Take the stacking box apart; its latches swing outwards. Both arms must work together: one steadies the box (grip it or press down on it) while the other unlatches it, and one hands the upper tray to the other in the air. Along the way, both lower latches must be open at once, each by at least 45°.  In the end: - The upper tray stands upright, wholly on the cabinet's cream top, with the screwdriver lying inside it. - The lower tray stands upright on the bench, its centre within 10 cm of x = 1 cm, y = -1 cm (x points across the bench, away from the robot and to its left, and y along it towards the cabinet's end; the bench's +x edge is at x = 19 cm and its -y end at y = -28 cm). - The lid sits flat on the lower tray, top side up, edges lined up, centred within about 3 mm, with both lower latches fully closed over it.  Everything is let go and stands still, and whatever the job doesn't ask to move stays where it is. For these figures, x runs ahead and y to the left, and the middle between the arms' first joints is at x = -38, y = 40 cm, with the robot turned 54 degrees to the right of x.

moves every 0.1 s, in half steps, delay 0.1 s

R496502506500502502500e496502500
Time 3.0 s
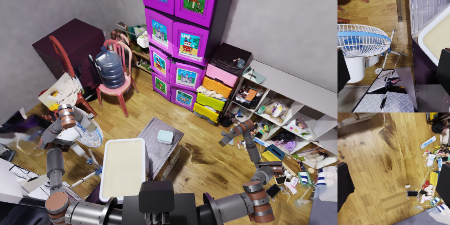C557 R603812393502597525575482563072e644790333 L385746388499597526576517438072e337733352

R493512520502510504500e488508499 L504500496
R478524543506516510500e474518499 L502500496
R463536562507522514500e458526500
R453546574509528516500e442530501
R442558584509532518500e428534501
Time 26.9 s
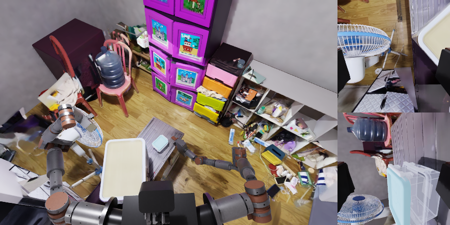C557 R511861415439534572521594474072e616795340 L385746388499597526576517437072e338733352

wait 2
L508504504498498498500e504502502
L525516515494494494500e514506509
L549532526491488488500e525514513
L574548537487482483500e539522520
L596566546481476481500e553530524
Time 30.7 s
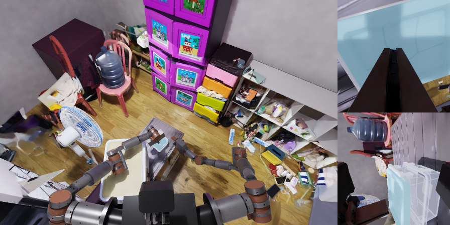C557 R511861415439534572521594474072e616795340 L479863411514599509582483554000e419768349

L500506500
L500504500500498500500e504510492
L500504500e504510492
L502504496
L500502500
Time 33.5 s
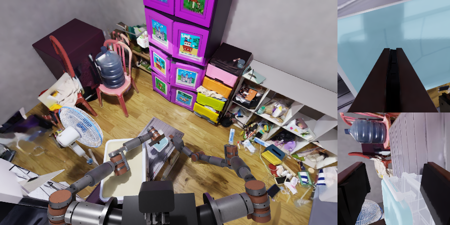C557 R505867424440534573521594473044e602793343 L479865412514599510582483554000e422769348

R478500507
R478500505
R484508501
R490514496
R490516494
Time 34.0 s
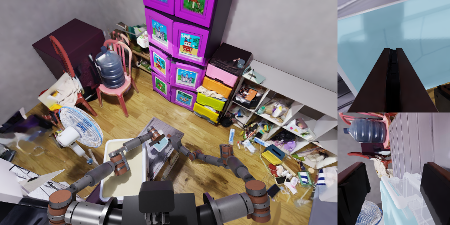C557 R501868425440534573521594473044e596793344 L479865412514599510582483554000e422769348

R496518498
R504514504
R510508510
R510506510
R508506508
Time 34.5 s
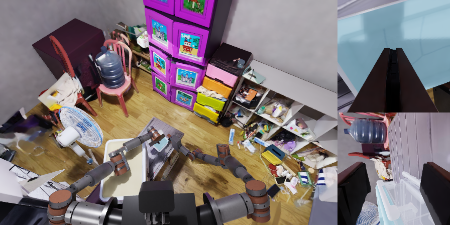C557 R501870427440533573520594474043e592792344 L479865412514599510582483554000e422769348

R506510504
R506514504
R502514502
R500512500
R504506504
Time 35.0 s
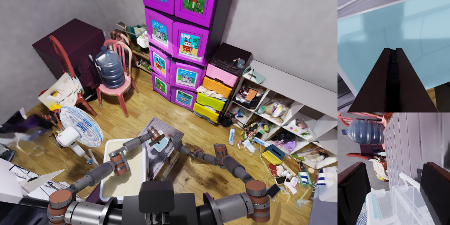C557 R504874429440534573521594474043e590791345 L479865412514599510582483554000e422769348

R506502508
R504480504
R500458498
R500434496494504510492
R504418496485508517492
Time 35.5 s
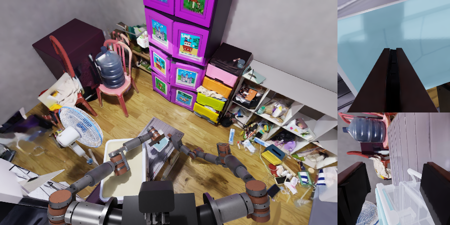C557 R502866428439534572520594473038e595791345 L479865412514599510582483554000e422769348

R495448488479512525494
R495484488479514527500
R493510488479512523500
R492518490481510523500
R494522494483510523500
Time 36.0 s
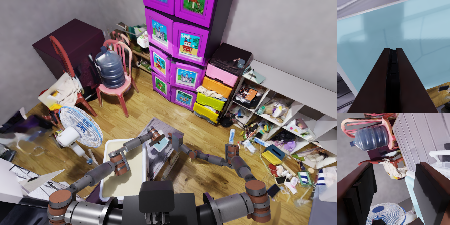C557 R502860426440534572496589455032e603793344 L479865412514599510582483554000e422769348

R498526496483510519500
R498516498489504512500
R504508504
R510508510
R510510510
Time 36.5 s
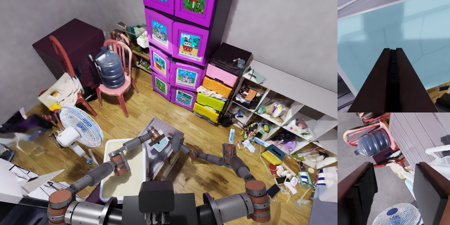C557 R502863427440533573481583447031e600792345 L479865412514599510582483554000e422769348

R510512508
R506514506511494486500
R502516502519490475500
R508508498519488475500
R516496499521488475500
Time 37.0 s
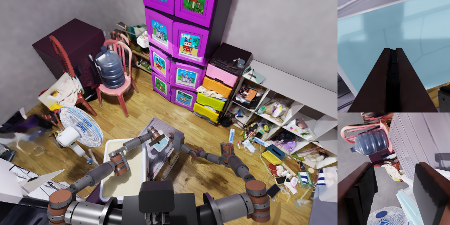C557 R505867429440533573495589455031e599791345 L480865412514599510582483554000e422769348

R523470475521488475534
R519468471511494486534
R528456463508496490514
R519466469509494488500
R513494489
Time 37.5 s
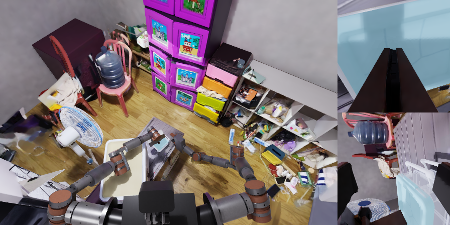C557 R508859421439534572516594469066e611794341 L480865412514599510582483554000e422769348

hold
hold
hold
R481506483502498500500e488510491
R437522437504494496500e461532468
R395538387504490494500e437552441
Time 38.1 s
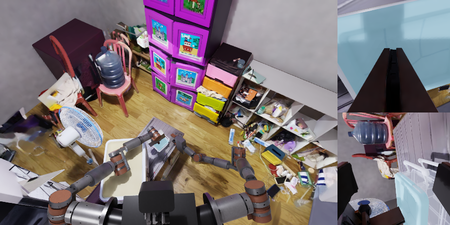C557 R505860416439533572519594473066e610797337 L480865412514599510582483554000e422769348

R374538360502486496500e423558425
R386528369502488496500e429550425
R430514415e452530448
R470504463e479512479
R494502492
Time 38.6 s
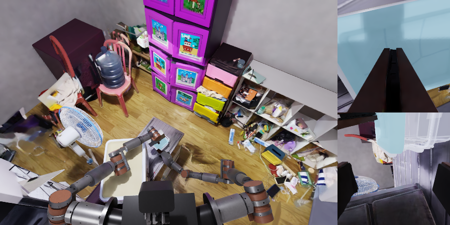C557 R481866389434534567523594475066e597807324 L480865412514599510582483554000e422769348

hold
hold
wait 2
R490500504500500500493
R482500507500502500493
R479498511500502500490
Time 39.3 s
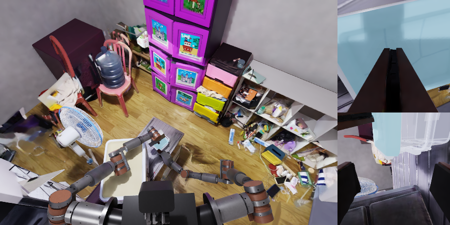C557 R481867390435535568524594475060e595807323 L480865412514599510582483554000e422769348

R478498509500502500492
R477498511500502500491
R478498509500502500493
R483500515
R487500521
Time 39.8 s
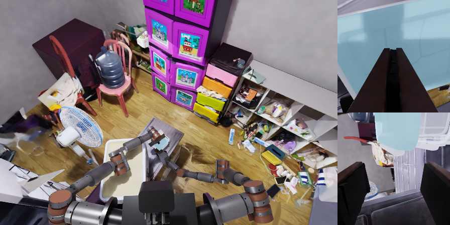C557 R475867394437534569523594475044e588806324 L480865412514599510582483554000e422769348

R495500526
R497500526
R501506518
R505512512
R502516506
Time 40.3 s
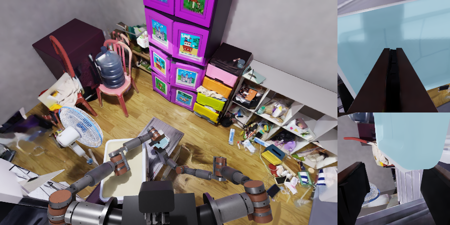C557 R473868398436534569523594474044e584804327 L480865412514598510582482554000e422769348

R502518502
R494512494
R487508487
R487506487
R490506490
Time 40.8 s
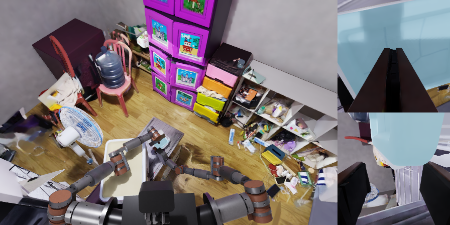C557 R471870397436533569523594476043e579802328 L480865412515598511582482554000e422769348

R492510492
R494514494
R496514496
R498512498
R494506496
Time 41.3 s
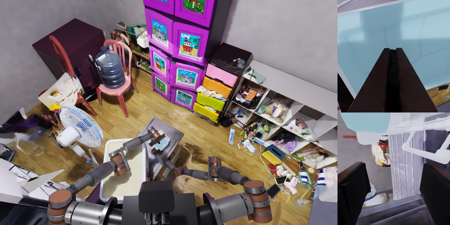C557 R470874395436534569523594475043e577802327 L481865412515598511582482554000e422769348

R490502492
R494480494
R502460498
R506436500506496494492
R512422505515494485492
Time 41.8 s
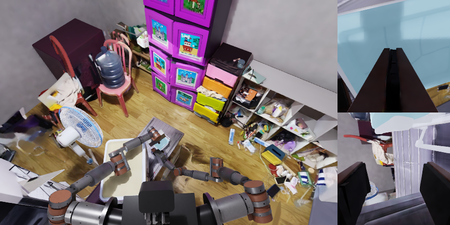C557 R470865395436534569527594479038e581804326 L481865412515598511582482554000e422769348

R512448507519492483494
R519488513519490479500
R513504513521488477500
R510514508519488479500
R506522504519490479500
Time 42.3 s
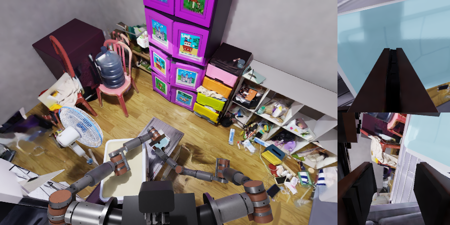C557 R473861397436534569546589499032e587806325 L481865412515598511582482554000e422769348

R502526502519490479500
R498516500513494487500
R494506496
R490506490
R489510487
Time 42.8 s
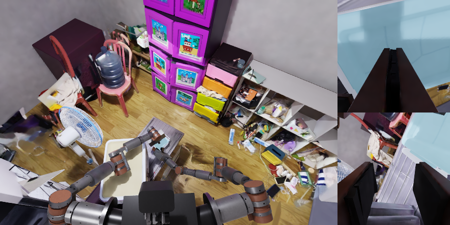C557 R472863397436532570555583511031e585804326 L481865412515598511582482554000e422769348

R487514487
R490514490487504511500
R494516494477510523500
R499510488477512525500
R501496484479512523500
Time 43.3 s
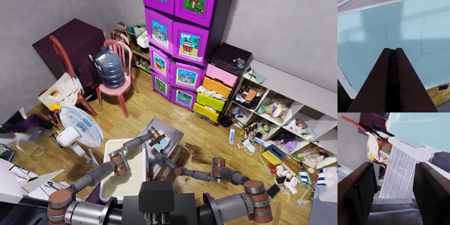C557 R471868395437534570544590496031e585805324 L480865412515598511582482554000e422769348

R533472473477512523500
R572452467477512525500
R549472478487508515500
R516500493
hold
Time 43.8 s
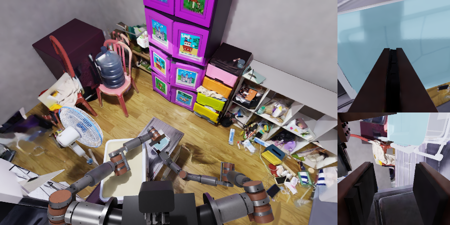C557 R480862389437534570528594480031e596809320 L480865412515598511582482554000e422769348

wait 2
R494496510502494496500
R487492519506488492500
R487490521508490492500
R485494521508494492500
R483498521508494490500
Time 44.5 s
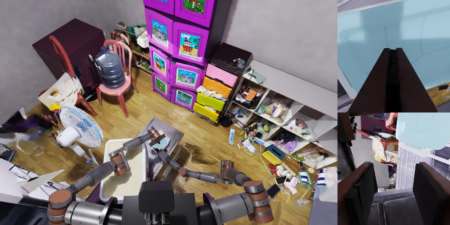C557 R477860393434534567534593485031e594807323 L480865412515598511582482554000e422769348

R483498517508496492500
R483502515508496494500
R485510515506496494500
R492512510
R496516504
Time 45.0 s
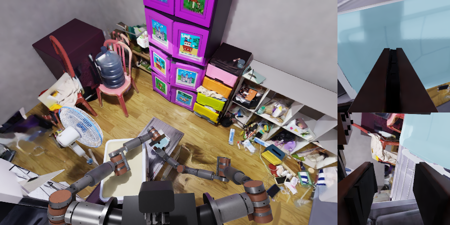C557 R473862397434534567540591494031e589805327 L480865412515598511582482554000e422769348

R498516500
R496512496
R496512494
R494514494
R494514494498502502500
